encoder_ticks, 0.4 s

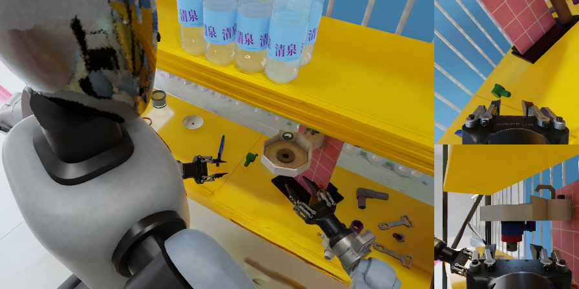R joints -33 47 -18 75 56 24 -61, 458 -35 191, 14 98 11, 99 -14 0, 59. L joints 79 -35 5 -114 -5 14 -31, 409 218 53, 91 -16 -39, -39 -68 -62, 36. Camera -61 -361 924, 42 56 -71, 80 -60 0
1670,2587,1843,2902,2687,2323,1355,59,2949,1652,2108,746,1996,2204,1697,36

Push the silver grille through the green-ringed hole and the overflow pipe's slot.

1670,2587,1843,2902,2687,2323,1355,60,2833,1824,2163,734,2182,2232,1943,35
